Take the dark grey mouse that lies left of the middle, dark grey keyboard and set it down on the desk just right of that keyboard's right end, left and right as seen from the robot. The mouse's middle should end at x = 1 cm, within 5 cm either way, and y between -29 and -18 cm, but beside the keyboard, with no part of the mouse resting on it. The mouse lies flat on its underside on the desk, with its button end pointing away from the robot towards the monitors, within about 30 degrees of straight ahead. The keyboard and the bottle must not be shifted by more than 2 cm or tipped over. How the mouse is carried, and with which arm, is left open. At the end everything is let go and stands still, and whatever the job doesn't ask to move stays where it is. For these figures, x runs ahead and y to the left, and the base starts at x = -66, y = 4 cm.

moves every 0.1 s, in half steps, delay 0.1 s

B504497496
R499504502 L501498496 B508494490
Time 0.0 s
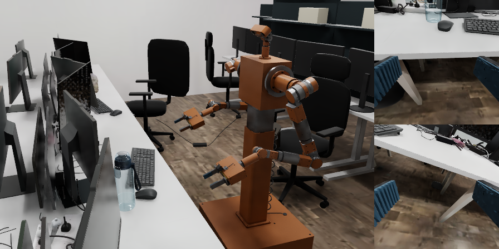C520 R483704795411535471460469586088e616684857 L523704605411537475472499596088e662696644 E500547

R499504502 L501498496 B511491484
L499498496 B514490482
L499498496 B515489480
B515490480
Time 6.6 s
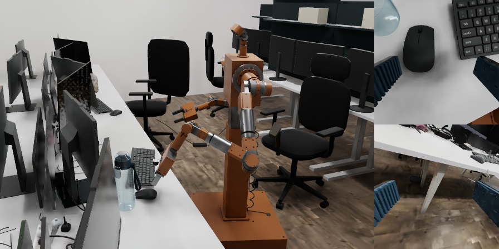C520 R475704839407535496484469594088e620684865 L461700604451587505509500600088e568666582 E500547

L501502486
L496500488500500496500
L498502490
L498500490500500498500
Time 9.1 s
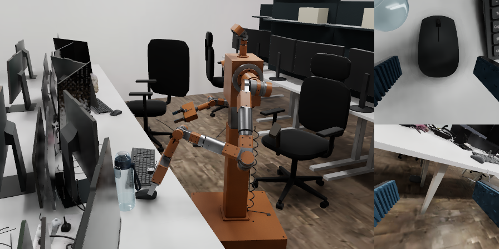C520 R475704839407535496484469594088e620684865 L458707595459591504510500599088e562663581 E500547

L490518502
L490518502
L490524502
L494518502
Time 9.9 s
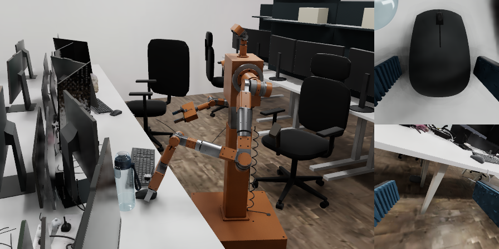C520 R475704839407535496484469594088e620684865 L454715596459591505510500599078e560665584 E500547

L500500500500500500462
L500500500500500500474
L500502500500500500480
L500500500500500500480
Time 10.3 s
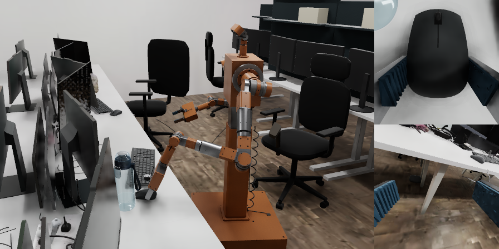C520 R475704839407535496484469594088e620684865 L454715595459591505510500599060e560665584 E500547

L500500500500500500480
L500490500
L500476500
L500474500
L500474500
L498472500
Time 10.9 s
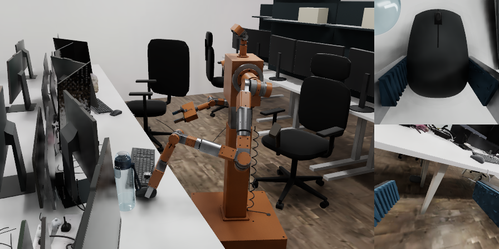C520 R475704839407535496484469594088e620684865 L454712596459591505511500599060e559664583 E500547

L498470500
L498470498
L498474498
L498486500
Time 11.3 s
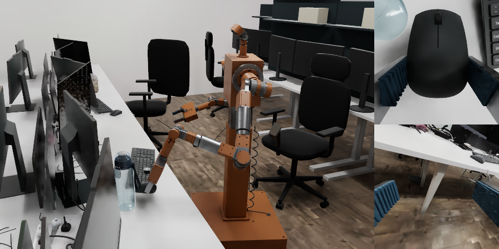C520 R475704839407535496484469594088e620684865 L454706596459591505511500599060e558662582 E500547

hold
hold
hold
L500498512
L497498524
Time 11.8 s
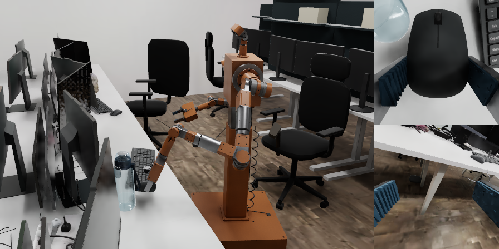C520 R475704839407535496484469594088e620684865 L454704596459591504511500599060e557662581 E500547

L495496528
L495498528
L493498528500498500490
L495496528
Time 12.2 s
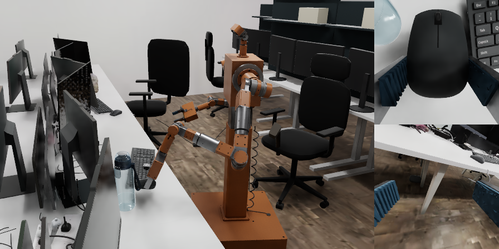C520 R475704839407535496484469594088e620684865 L453704601459591504510500600060e555663583 E500547

L495496530
L495498522
L495498522
L495498526500498500490
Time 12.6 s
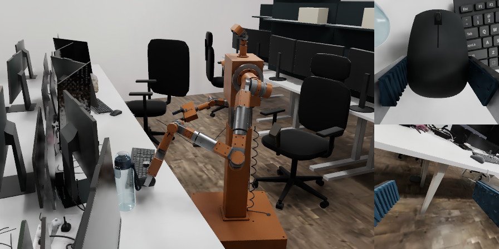C520 R475704839407535496484469594088e620684865 L452703607459591504510500600060e553664585 E500547

L495498528
L495498530500498500490
L495498530
L495498530
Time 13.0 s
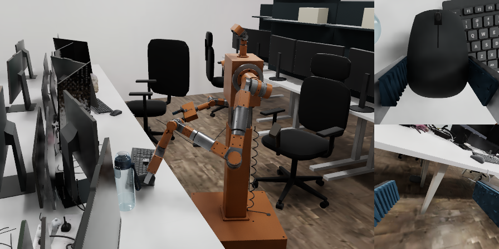C520 R475704839407535496484469594088e620684865 L451703612459591503508500600060e550666588 E500547

L495498528500498502490
L495498522
L495500524
L495498526500498500490
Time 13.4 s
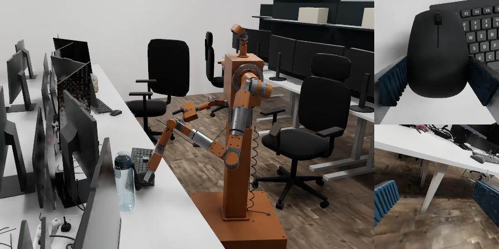C520 R475704839407535496484469594088e620684865 L450703618459591502507500600060e547668592 E500547

L495498528
L495500530
L495500530500498500490
L495498528
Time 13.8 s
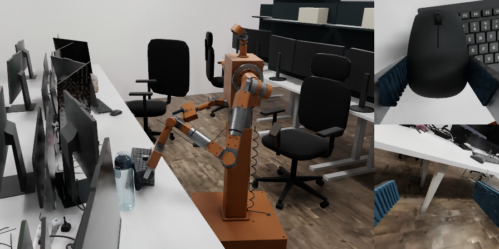C520 R475704839407535496484469594088e620684865 L449703623459591502505501600060e545669594 E500547

L495498530
L495500522500498500490
L495500524
L495500526
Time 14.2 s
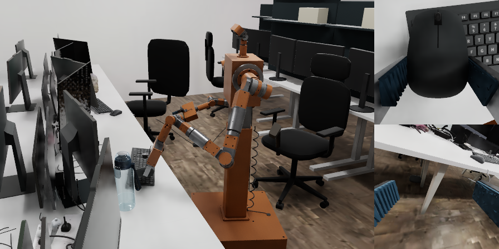C520 R475704839407535496484469594088e620684865 L448703629459591501504501600060e542671598 E500547

L495500528500498500490
L495500530
L495498530
L495498528502498500490
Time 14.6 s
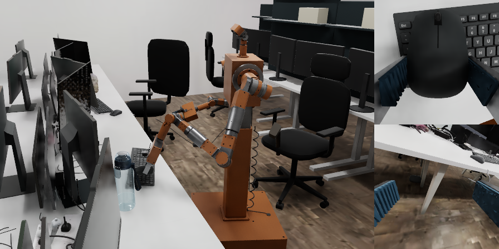C520 R475704839407535496484469594088e620684865 L447703634459591500503501600060e539672602 E500547

L495500528
L495500524
L495500524
L497500526500498500490
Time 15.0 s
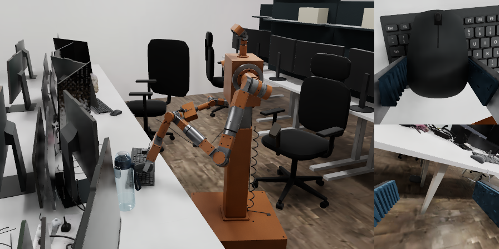C520 R475704839407535496484469594088e620684865 L446702641458591501502500600060e536674606 E500547

L497500528
L495500530500498500490
L495498530
L495498528
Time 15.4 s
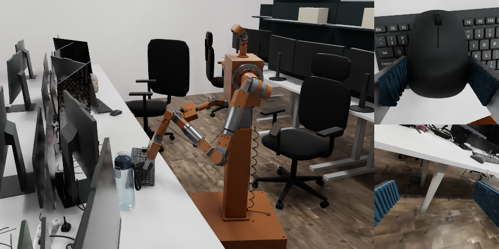C520 R475704839407535496484469594088e620684865 L446702646458591500501500600060e534674610 E500547

L495500528500498500490
L495500524
L495500524
L495500526500498500490
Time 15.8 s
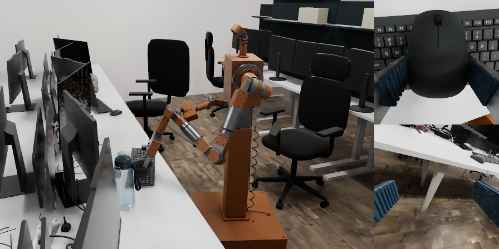C520 R475704839407535496484469594088e620684865 L445702651459591500500500600060e531675615 E500547

L495500530
L495498530
L495498528500498502490
L495500528
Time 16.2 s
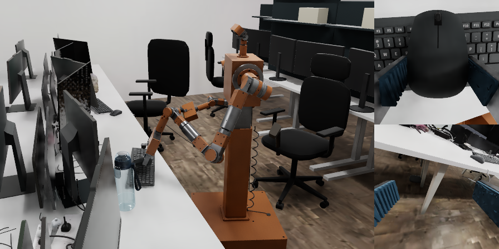C520 R475704839407535496484469594088e620684865 L443702657458591499499500600060e528676619 E500547

L497500530
L497500524500498500490
L495500524
L495500526
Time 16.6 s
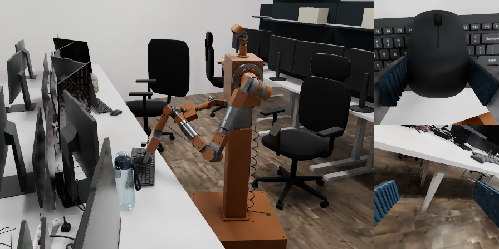C520 R475704839407535496484469594088e620684865 L443702662458591498497501600060e527676624 E500547

L495498528500498500490
L495500528
L495500530
L497500530500498500490
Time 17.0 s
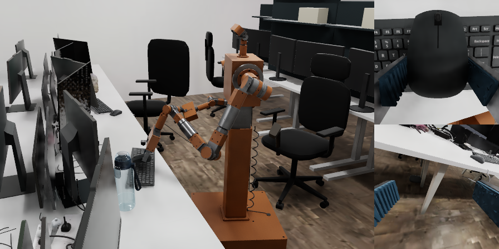C520 R475704839407535496484469594088e620684865 L442702668458591498496501600060e524676628 E500547

L495498530
L495498524
L497498524
L497500526500498500490
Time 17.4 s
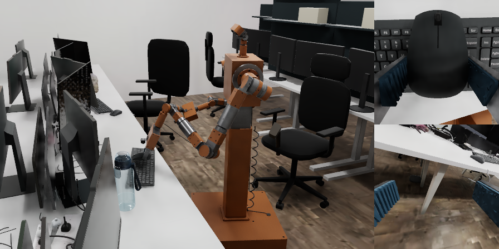C520 R475704839407535496484469594088e620684865 L441702673458591497495501600060e522676633 E500547

L495500528
L495500530500498500490
L495500530
L495498530
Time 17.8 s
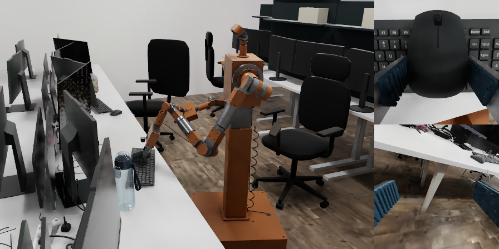C520 R475704839407535496484469594088e620684865 L440702679458591496494501600060e521676638 E500547

L495498528500498500490
L497500522e497502528
L497500522
L497500526502498500490
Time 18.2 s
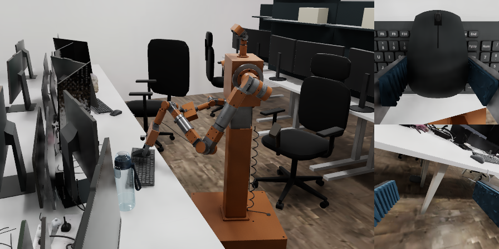C520 R475704839407535496484469594088e620684865 L439702684458591496492501600060e519676643 E500547

L495500528
L495500530
L495500530500498500490
L495498530
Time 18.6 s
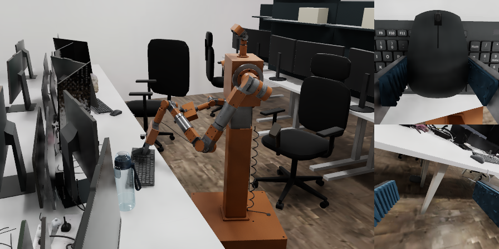C520 R475704839407535496484469594088e620684865 L438703690459591495491501600060e518676648 E500547

L495498530
L497500522500498500490
L497500522
L495500526
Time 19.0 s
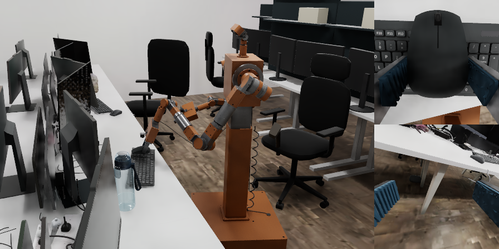C520 R475704839407535496484469594088e620684865 L437703695459591495490501599060e517675653 E500547

L495498530500498500490
L495500528
L495498530
L497498528500498500490
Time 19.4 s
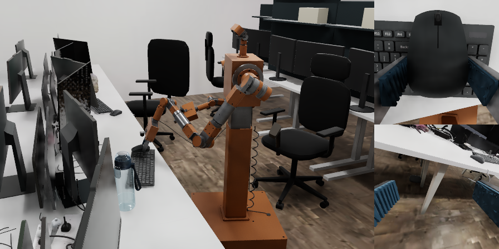C520 R475704839407535496484469594088e620684865 L436703701459591494488501599060e515673658 E500547

L495500528
L495500524
L497498524
L497500526500498500490
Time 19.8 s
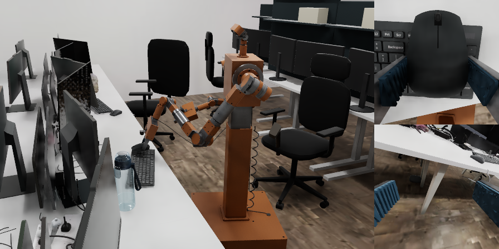C520 R475704839407535496484469594088e620684865 L436703706459591494488501599060e514672662 E500547

L495498530
L495498530500498500490
L495498528
L495500528
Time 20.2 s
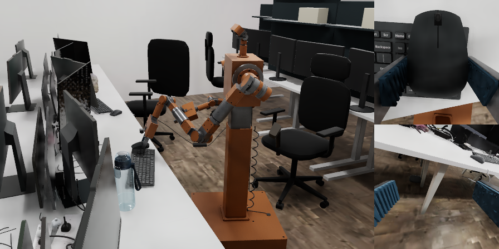C520 R475704839407535496484469594088e620684865 L434703713459591493486501599060e513670668 E500547

L495500528500498500490e501494534
L497498524e503496530
L499500526
L495500526500498500490
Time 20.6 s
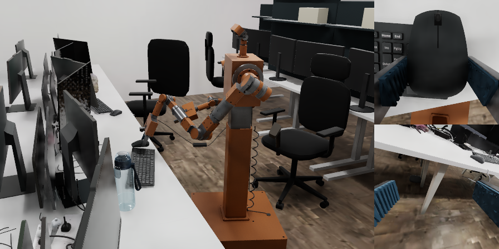C520 R475704839407535496484469594088e620684865 L434703717459591493485502599060e513669673 E500547

L495500528
L495500528
L497498530500498500490
L497498530
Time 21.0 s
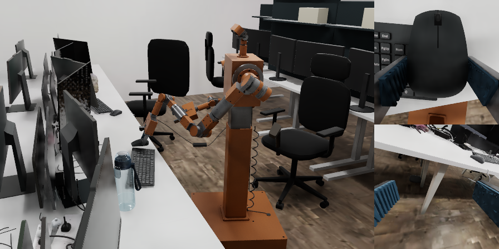C520 R475704839407535496484469594088e620684865 L433703724460591492483501599060e512666678 E500547

L495498530
L495498522500498500490
L495500522
L495504526
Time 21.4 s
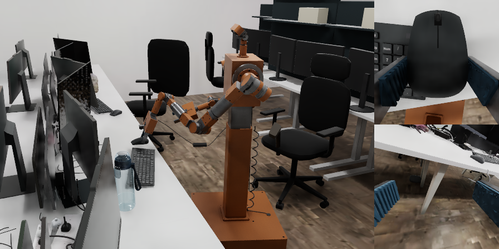C520 R475704839407535496484469594088e620684865 L432703728460591491482502598060e512664682 E500547

L497506528
L497506528
L495504528
L495504528
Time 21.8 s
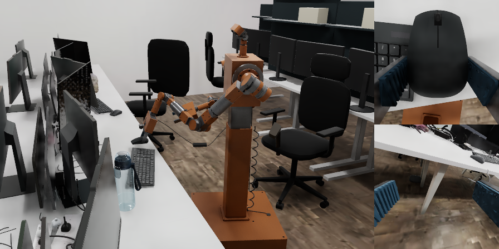C520 R475704839407535496484469594088e620684865 L431704734460591491482501598060e511661686 E500547

L497504524
L497504520e492484506
L497510514e492488502
L496512508
